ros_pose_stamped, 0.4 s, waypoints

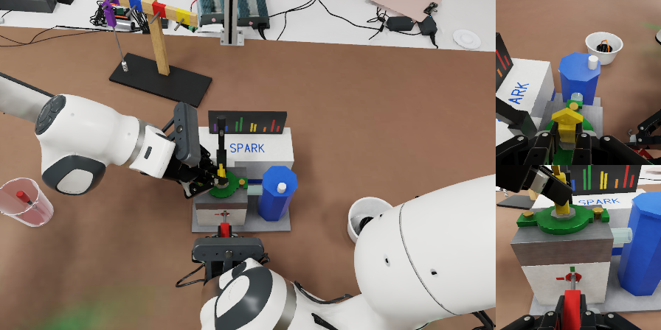R 267 8 88, 82 3 -57, 2 -100 -1, 20. L 355 21 189, 9 -77 -63, -99 -14 4, 20. Camera 12 5 848, 49 -5 -87, 1 -100 7
right_pose: {position: {x: 0.2673, y: 0.0080, z: 0.0884}, orientation: {x: -0.887, y: -0.008, z: -0.461, w: 0.011}}
right_gripper: {position: 0.0205}
left_pose: {position: {x: 0.3547, y: 0.0211, z: 0.1890}, orientation: {x: 0.687, y: -0.585, z: 0.314, w: 0.295}}
left_gripper: {position: 0.0205}

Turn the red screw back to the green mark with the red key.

right_pose: {position: {x: 0.2750, y: 0.0058, z: 0.0903}, orientation: {x: -0.883, y: 0.001, z: -0.466, w: 0.051}}
right_gripper: {position: 0.0003}
left_pose: {position: {x: 0.3536, y: 0.0250, z: 0.1789}, orientation: {x: 0.688, y: -0.588, z: 0.310, w: 0.291}}
left_gripper: {position: 0.0002}
